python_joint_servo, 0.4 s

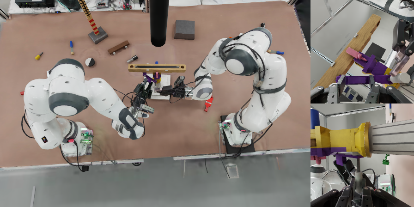R joints 34 33 11 -150 137 79 -96, 211 -17 159, 5 98 20, 1 20 -98, 13. L joints -62 31 -26 -146 129 67 -107, 249 31 216, 85 -46 26, -4 -54 -84, 47. Camera -177 11 1164, 29 -1 -96, -6 -100 0
right.servo_j([0.596, 0.581, 0.195, -2.617, 2.383, 1.380, -1.674])
right.gripper.move(0.013)
left.servo_j([-1.079, 0.546, -0.450, -2.553, 2.253, 1.176, -1.867])
left.gripper.move(0.047)

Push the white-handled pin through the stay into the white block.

right.servo_j([0.586, 0.575, 0.156, -2.581, 2.332, 1.406, -1.629])
right.gripper.move(0.000)
